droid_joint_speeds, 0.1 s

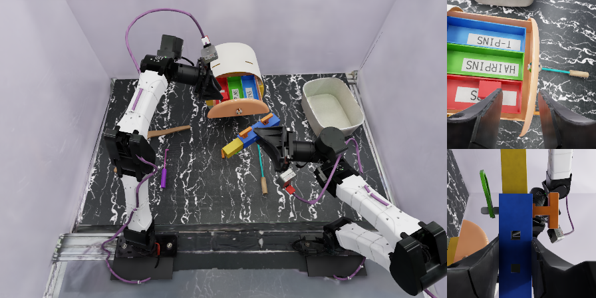R joints 25 57 33 29 -59 -87, 231 -52 313, 9 100 3, -3 -3 100, 32. L joints -15 121 128 -59 60 38, 429 55 282, 8 -92 -38, -98 -15 16, 41. Camera -178 25 951, 50 2 -86, 0 -100 -3

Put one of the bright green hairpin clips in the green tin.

[0.00, 0.00, 0.00, 0.05, 0.04, 0.05, 1.00, 0.04, -0.53, -0.99, 0.64, 0.17, -0.87, 0.62]
